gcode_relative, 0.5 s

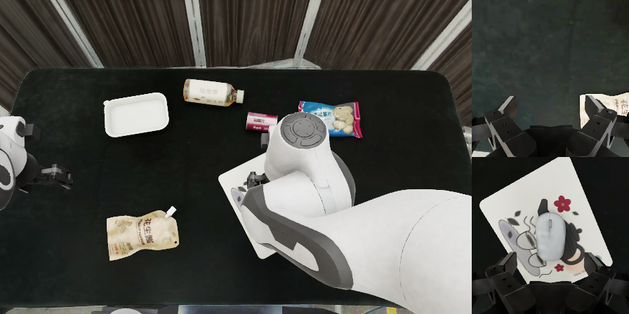R 365 -101 123, 0 0 -100, 6 -100 0, 85. L 331 433 166, -1 0 -100, 15 -99 0, 85. Camera 149 -7 872, 37 1 -93, 5 -100 1

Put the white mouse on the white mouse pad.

M2
